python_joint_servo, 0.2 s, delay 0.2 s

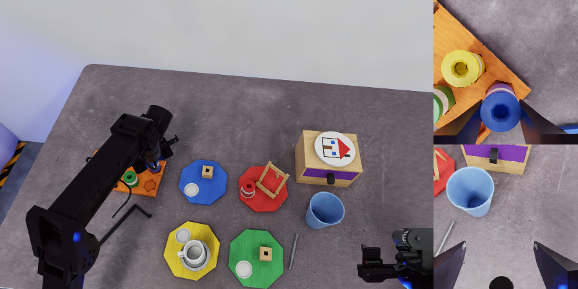R joints -6 64 63 -53 -9 -12, 294 -314 200, 57 8 -82, 14 -99 0, 69. L joints -13 137 125 -69 -12 -52, 497 233 62, 20 17 -97, 65 -76 0, 36. Camera 152 -4 782, 51 7 -86, 12 -99 -1
right.servo_j([-0.111, 1.123, 1.098, -0.921, -0.151, -0.210])
right.gripper.move(0.069)
left.servo_j([-0.218, 2.390, 2.177, -1.202, -0.211, -0.902])
left.gripper.move(0.036)

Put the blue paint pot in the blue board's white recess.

right.gripper.move(0.070)
left.servo_j([-0.356, 2.254, 1.999, -1.114, -0.155, -0.625])
left.gripper.move(0.025)
